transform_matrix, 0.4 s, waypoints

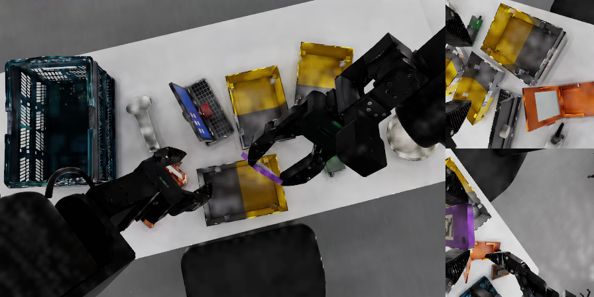R 391 -57 315, -33 64 -69, 68 67 29, 58. L 423 76 253, 16 -44 -88, 89 46 -6, 69. Camera 384 24 853, 11 -2 -99, -25 -97 -1
right matrix: -0.652 0.682 -0.331 0.391 0.377 0.670 0.639 -0.057 0.658 0.291 -0.694 0.315; gripper: 0.058
left matrix: -0.432 0.887 0.162 0.423 0.774 0.457 -0.439 0.076 -0.463 -0.064 -0.884 0.253; gripper: 0.069

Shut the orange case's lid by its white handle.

right matrix: -0.906 0.322 -0.273 0.385 0.131 0.830 0.542 -0.053 0.401 0.456 -0.794 0.268; gripper: 0.017
left matrix: -0.572 0.820 0.017 0.455 0.817 0.571 -0.076 0.107 -0.072 -0.030 -0.997 0.184; gripper: 0.042
